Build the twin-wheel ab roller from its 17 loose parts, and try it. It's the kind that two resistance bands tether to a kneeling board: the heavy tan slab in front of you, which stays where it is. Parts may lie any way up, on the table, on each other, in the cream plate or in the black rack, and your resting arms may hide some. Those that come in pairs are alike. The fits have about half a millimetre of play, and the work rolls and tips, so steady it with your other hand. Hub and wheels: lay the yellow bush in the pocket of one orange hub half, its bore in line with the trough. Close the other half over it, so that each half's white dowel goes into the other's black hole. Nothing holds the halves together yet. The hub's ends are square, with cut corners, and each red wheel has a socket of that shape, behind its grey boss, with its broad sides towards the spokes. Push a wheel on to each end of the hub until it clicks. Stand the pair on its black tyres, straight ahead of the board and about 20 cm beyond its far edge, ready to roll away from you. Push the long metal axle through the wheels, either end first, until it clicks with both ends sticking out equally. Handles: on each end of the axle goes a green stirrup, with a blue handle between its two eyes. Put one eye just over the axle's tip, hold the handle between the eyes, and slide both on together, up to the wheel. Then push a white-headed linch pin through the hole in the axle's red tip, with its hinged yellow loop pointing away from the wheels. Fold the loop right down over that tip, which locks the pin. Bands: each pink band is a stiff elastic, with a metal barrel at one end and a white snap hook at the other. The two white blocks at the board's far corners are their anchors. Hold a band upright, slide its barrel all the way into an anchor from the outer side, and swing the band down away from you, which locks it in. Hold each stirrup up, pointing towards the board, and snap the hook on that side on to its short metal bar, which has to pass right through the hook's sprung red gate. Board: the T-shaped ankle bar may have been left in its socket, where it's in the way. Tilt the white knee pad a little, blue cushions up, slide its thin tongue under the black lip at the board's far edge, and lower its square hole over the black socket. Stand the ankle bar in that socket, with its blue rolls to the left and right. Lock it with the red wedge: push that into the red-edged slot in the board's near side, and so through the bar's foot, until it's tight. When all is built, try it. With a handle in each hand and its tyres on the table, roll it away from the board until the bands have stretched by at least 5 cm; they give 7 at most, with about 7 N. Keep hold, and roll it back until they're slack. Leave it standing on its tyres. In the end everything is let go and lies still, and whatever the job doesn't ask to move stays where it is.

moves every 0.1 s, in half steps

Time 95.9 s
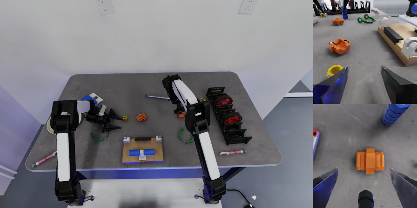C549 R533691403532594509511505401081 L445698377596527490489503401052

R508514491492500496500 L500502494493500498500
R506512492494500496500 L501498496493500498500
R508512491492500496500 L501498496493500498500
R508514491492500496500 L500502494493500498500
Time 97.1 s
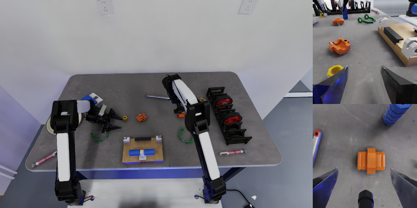C549 R532691404532594509511506401081 L445698378596527490489503401052

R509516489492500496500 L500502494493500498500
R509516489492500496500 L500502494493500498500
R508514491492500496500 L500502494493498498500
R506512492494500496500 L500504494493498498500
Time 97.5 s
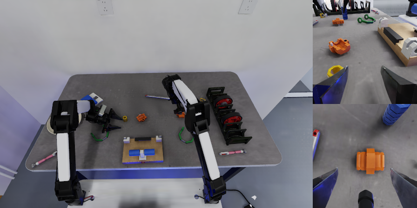C549 R533691403532594509511505401081 L445698377596527490489503401052

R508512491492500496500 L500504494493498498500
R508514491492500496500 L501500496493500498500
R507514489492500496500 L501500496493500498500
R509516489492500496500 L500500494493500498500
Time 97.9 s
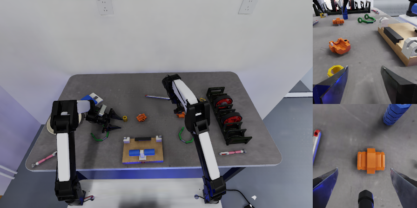C549 R532691403532594509511505401081 L445698378596527490489503401052

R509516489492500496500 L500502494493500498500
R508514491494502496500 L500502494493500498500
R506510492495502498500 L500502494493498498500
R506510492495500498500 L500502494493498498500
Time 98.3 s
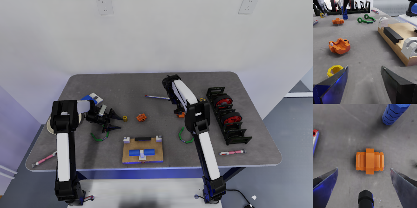C549 R533692403532594508511505401081 L445698378596527490489503401052

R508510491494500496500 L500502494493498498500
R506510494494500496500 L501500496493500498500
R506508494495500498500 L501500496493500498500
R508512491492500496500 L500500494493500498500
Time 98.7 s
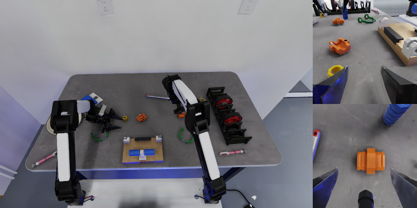C549 R532691403532594509511506401081 L445698378596527490489503401052

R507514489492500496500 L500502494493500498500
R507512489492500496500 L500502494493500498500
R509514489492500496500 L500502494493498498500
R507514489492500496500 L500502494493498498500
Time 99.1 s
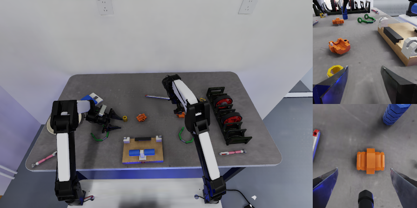C549 R533691403532594509511505401081 L445698377596527490489503401052

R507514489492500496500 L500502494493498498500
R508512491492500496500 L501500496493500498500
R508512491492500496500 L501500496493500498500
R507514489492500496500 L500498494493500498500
